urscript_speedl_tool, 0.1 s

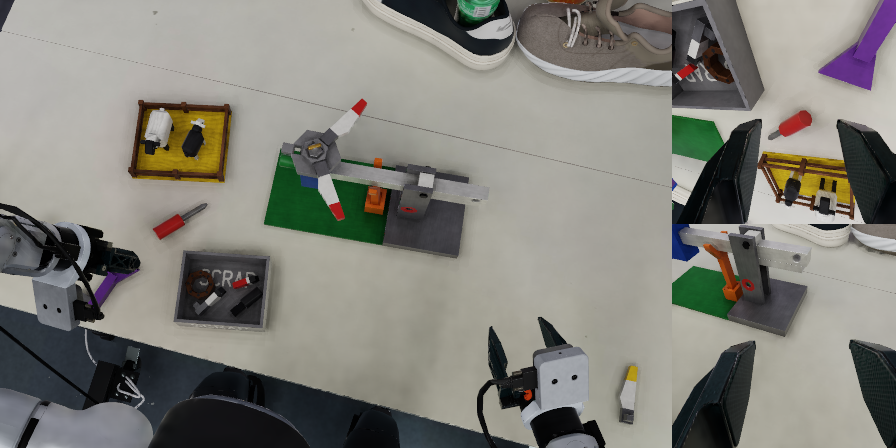R 206 796 117, -19 36 91, 98 1 20, 54. L -273 858 216, 33 94 12, -92 29 27, 44. Camera 947, 0 96 29, 100 0 0

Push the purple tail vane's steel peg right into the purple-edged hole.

speedl(in_tool([0.000, 0.000, 0.000, 0.00, 0.00, 0.00]), a=5) # right
rq_move(86) # right
speedl(in_tool([0.053, 0.048, 0.001, -0.27, 0.04, 0.38]), a=5) # left
rq_move(117) # left
